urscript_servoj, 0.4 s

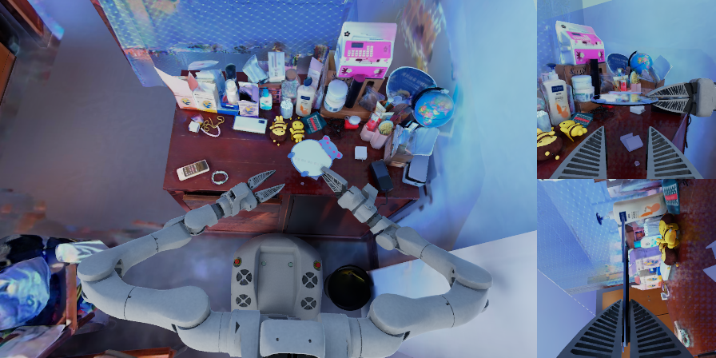R joints -8 -78 -114 -102 158 -16 50, 539 -143 157, 70 71 5, -12 18 -98, 6. L joints 3 84 113 -125 -57 -22 -3, 493 37 170, 56 -80 -21, -82 -57 -1, 53. Camera 77 51 1323, 34 1 -94, 4 -100 0
servoj([-0.1479, -1.3611, -1.9859, -1.7839, 2.7529, -0.2779, 0.8647]) # right
rq_move(242) # right
servoj([0.0492, 1.4611, 1.9703, -2.1738, -0.9897, -0.3879, -0.0499]) # left
rq_move(143) # left

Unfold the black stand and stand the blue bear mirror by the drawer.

servoj([-0.1479, -1.3610, -1.9870, -1.7839, 2.7529, -0.2771, 0.8661]) # right
rq_move(255) # right
servoj([0.0486, 1.2661, 1.9379, -2.0851, -1.0361, -0.3479, 0.0413]) # left
rq_move(141) # left
